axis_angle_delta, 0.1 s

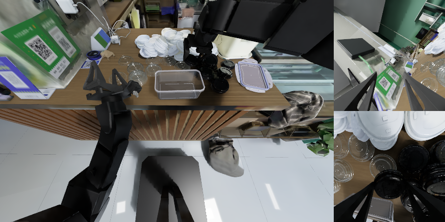R 679 -96 63, 21 18 -96, 11 -98 -16, 73. L 471 214 157, 85 23 46, 52 -38 -77, 60. Base. Camera 219 27 338, 50 1 -87, 0 -100 -1

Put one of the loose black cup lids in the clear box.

right position: -0.1 -0.1 0.0; rotation: 0.04 0.88 0.48 0.1; gripper: 7.1
left position: 0.0 0.0 0.0; rotation: -0.32 0.95 -0.06 0.1; gripper: 6.0
base: 0.0 0.0 0.0
